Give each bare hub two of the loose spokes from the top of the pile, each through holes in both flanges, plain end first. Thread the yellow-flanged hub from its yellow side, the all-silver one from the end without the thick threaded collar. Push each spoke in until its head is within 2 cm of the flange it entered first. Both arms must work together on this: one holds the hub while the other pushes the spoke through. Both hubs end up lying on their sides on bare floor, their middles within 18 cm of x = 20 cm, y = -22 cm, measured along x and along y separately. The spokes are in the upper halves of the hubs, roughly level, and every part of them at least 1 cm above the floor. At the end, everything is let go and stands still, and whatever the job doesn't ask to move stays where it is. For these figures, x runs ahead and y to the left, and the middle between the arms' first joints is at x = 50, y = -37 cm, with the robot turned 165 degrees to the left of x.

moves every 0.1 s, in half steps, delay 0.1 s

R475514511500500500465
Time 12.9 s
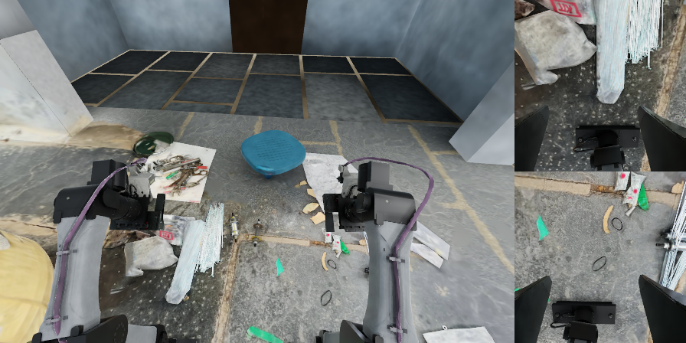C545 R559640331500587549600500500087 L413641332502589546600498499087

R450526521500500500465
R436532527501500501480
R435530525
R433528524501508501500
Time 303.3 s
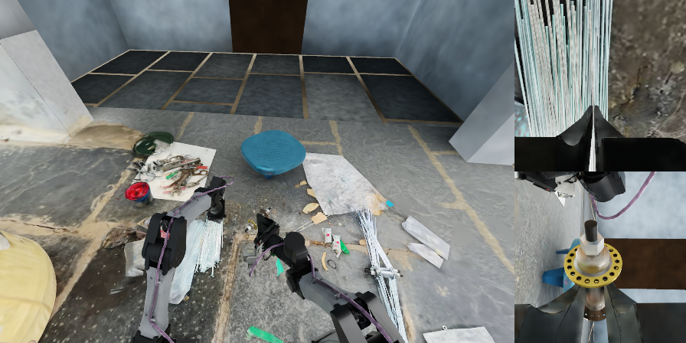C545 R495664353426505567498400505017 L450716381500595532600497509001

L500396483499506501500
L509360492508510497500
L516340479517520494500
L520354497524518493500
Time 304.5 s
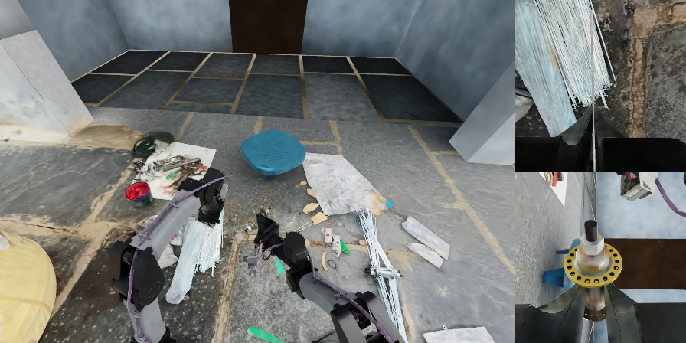C545 R495664353426505567498400505017 L453679353505596526598501478001

L531436418504538493500
L534436418506538494500
L534438415504536493500
L537442415506536492500
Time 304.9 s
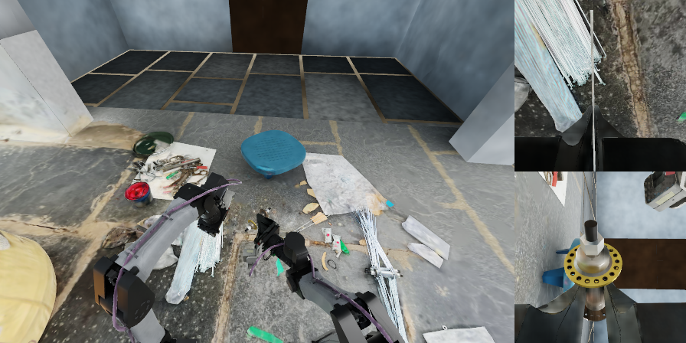C545 R495664353426505567498400505017 L458672341508597524592501461001

L538448414506536492500
L537452412504536493500
L541458417504532493500
L543464427504528493500
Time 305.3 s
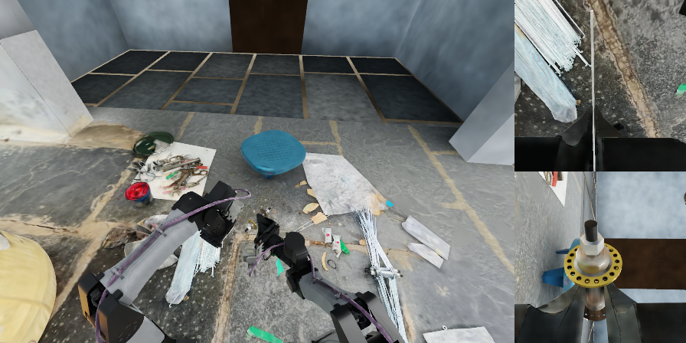C545 R495664353426505567498400505017 L464667329513597522584501446001

L540470435501524493500
L533474445501518493500
L521476459501512493500
L516474479503506492500
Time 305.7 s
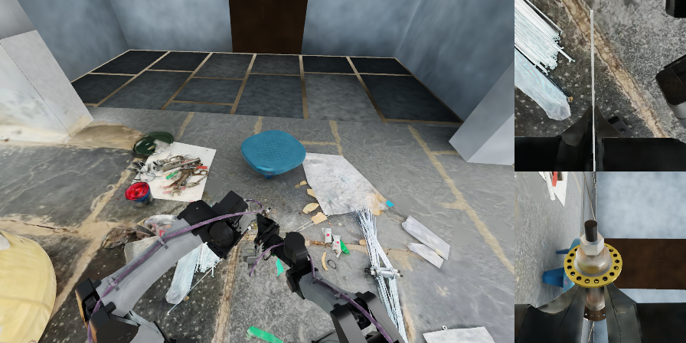C545 R495664353426505567498400505017 L470666321515597520577501436001

L514476494503502492500
L516474501503502492500
L516474501504502493500
L520474506504502493500
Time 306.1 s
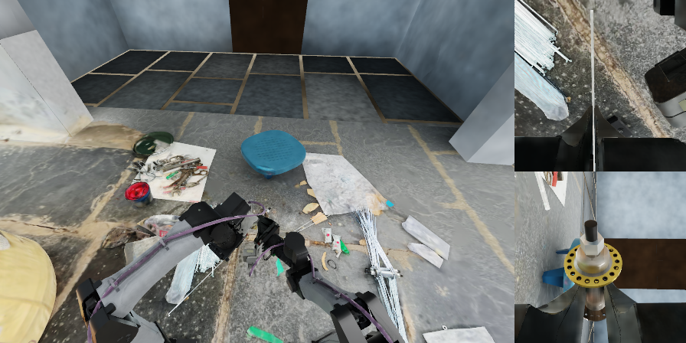C545 R495664353426505567498400505017 L471666320515597520576501435001

L521474507503502492500
L524472510503502492500
L524472510503502492500
L521472510503502492500
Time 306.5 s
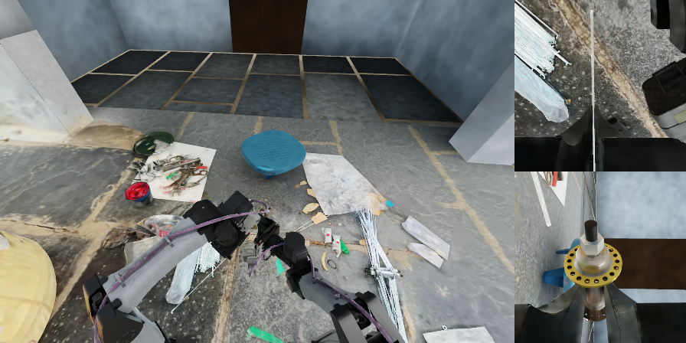C545 R495664353426505567498400505017 L473666322515597519576501435001

L517472503504502490500
L513472501506502492500
L511472500506502492500
L513472499506502492500
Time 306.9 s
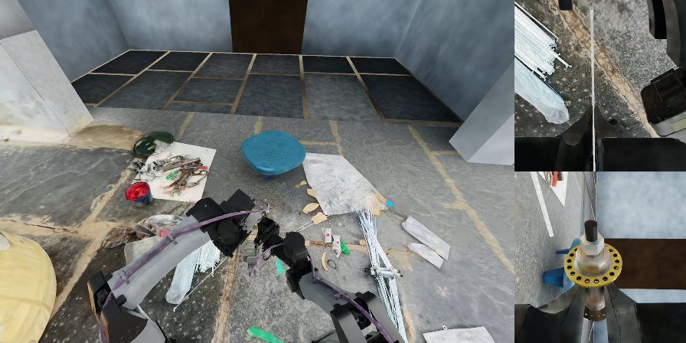C545 R495664353426505567498400505017 L474666323515597519576501435001

L513472499504502490500
L513472499504502490500
L513472499504502490500
L513472499504502490500
L513472499504502490500
L510476499504502493500
L508478497504502493500
L508478497504502493500
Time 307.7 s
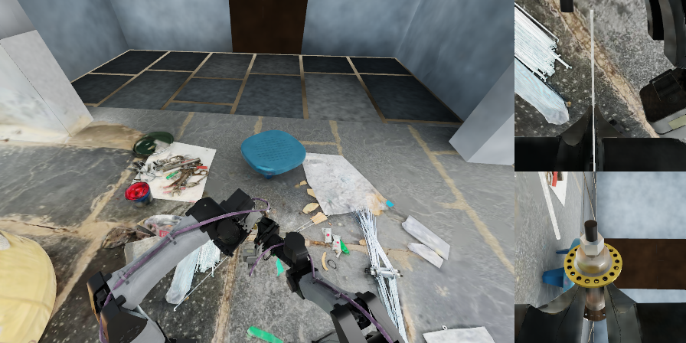C545 R495664353426505567498400505017 L474666323516597520576501435001

L508478497504502493500
L508478497503502494500
L508478497503502494500
L507480496503502494500
L506486497
L504486496
